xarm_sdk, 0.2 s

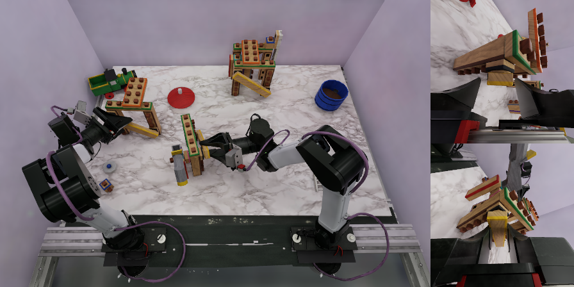R 269 79 126, -20 98 -3, 59 14 80, 31. L 378 375 111, 85 -43 -30, 0 -58 81, 82. Camera -107 49 848, 48 -1 -88, -1 -100 0
right.set_servo_cartesian([268.9, 79.2, 126.1, 92.2, -37.2, -170.0])
right.set_gripper_position(306)
left.set_servo_cartesian([377.9, 375.0, 111.1, 110.5, -29.7, 52.8])
left.set_gripper_position(802)

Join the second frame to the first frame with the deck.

right.set_servo_cartesian([268.9, 79.1, 126.2, 92.1, -37.2, -169.9])
right.set_gripper_position(202)
left.set_servo_cartesian([379.9, 374.0, 114.7, 109.9, -31.0, 52.5])
left.set_gripper_position(800)
